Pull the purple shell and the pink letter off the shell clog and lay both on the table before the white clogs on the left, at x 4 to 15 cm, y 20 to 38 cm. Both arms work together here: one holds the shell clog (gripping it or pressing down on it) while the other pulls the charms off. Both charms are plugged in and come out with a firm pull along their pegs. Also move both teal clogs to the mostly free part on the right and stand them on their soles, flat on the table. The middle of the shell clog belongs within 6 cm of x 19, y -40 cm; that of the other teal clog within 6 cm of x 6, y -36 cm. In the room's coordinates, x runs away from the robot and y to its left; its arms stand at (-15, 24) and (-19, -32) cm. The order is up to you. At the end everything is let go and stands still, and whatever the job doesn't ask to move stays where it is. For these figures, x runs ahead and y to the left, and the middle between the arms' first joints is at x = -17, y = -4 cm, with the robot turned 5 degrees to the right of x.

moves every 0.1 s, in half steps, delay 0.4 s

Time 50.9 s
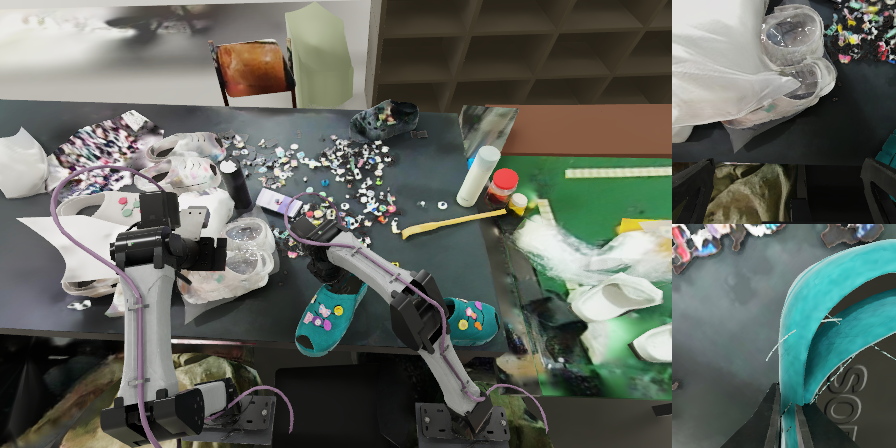C557 R499724353508599509580499439006 L426674345501590544600501496086

R533484506499544498495 L559566500476478480483
R532488504499542498495 L560566502476476480484
R532492504499542498495 L565568498476476480491
R528492502499532498495 L544548500481480484500
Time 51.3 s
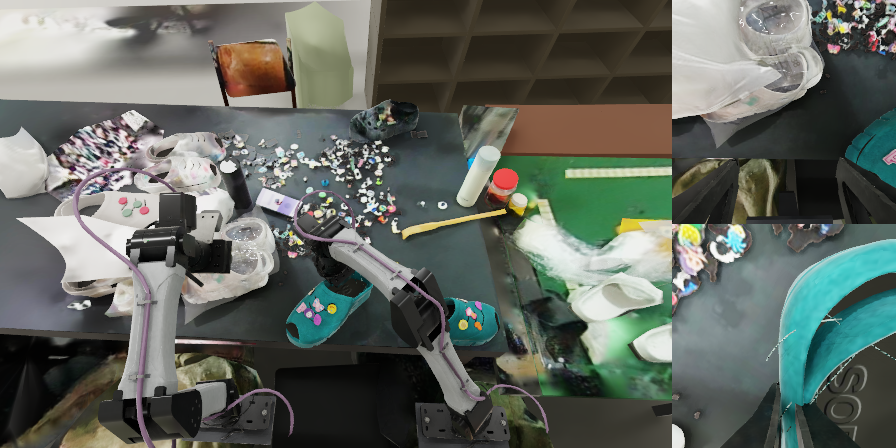C557 R502724354510599507561499421006 L433680344505593538600496497059

R527500500497528500495 L547548501481480484500
R527506500497526500495 L556552499479480481500
R525508504497526500495 L571566496475480479500
R519500506500520500495 L555554495479484481500
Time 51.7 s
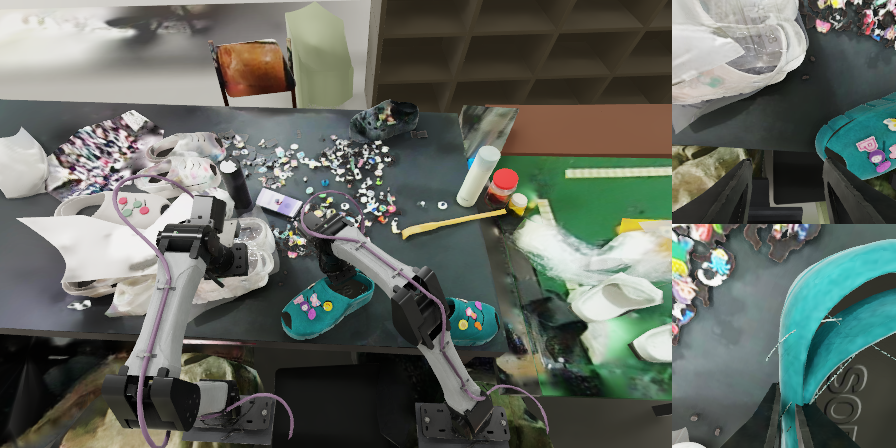C557 R504725355511599506546500411006 L442690343509596526599489506043

R515502507501516502495 L554552496479482481500
R514508502498512501495 L559552497479482481500
R514514502498508501495 L571564493474482477500
R512504504500508503495 L556552492477486482500
